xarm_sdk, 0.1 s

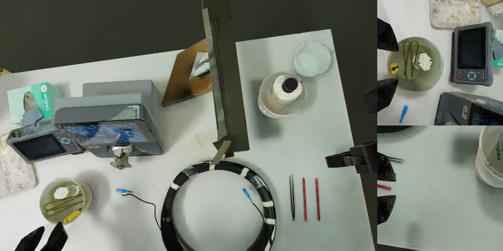R 304 -312 104, -2 19 -98, 23 -96 -19, 19. L 143 368 166, 49 12 -86, 25 -97 1, 39. Camera 284 -1 840, 14 7 -99, 0 -100 -7
right.set_servo_cartesian([304.4, -312.4, 104.2, -169.0, -1.4, 13.1])
right.set_gripper_position(179)
left.set_servo_cartesian([142.7, 367.9, 165.6, 179.6, -30.4, 14.5])
left.set_gripper_position(359)

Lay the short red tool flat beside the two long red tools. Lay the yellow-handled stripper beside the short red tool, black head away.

right.set_servo_cartesian([341.2, -313.8, 120.3, -166.4, -15.5, 17.2])
right.set_gripper_position(184)
left.set_servo_cartesian([136.3, 355.5, 143.4, 180.5, -26.4, 19.6])
left.set_gripper_position(322)
